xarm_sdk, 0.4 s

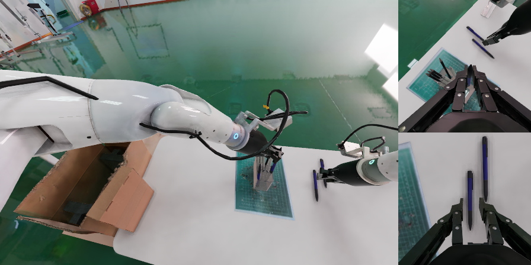R 574 -322 68, 34 0 -94, -12 -99 -5, 28. L 542 -111 245, 37 -60 -71, -79 -61 11, 9. Camera 215 21 707, 61 26 -75, 25 -96 -12
right.set_servo_cartesian([573.5, -321.8, 68.2, -177.2, -19.6, -7.8])
right.set_gripper_position(251)
left.set_servo_cartesian([541.6, -111.3, 244.8, 171.4, -43.8, -46.2])
left.set_gripper_position(80)

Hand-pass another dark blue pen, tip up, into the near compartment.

right.set_servo_cartesian([577.3, -321.9, 50.2, -175.4, -22.2, -8.0])
right.set_gripper_position(257)
left.set_servo_cartesian([539.6, -109.6, 216.7, 171.8, -44.2, -46.2])
left.set_gripper_position(0)
